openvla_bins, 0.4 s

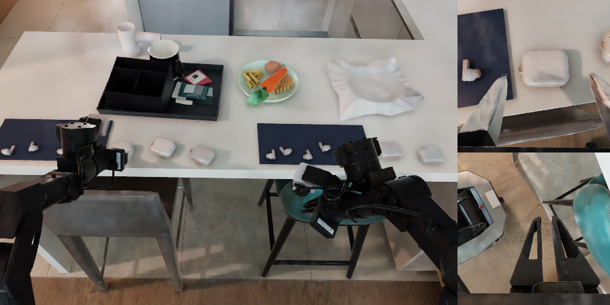R 162 119 717, -46 24 85, 46 -75 47, 12. L -295 -9 882, 9 -29 95, 99 13 -6, 81. Camera 751, 2 -61 -79

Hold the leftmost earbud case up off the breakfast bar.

107 132 145 119 115 106 11 128 128 128 127 128 128 204
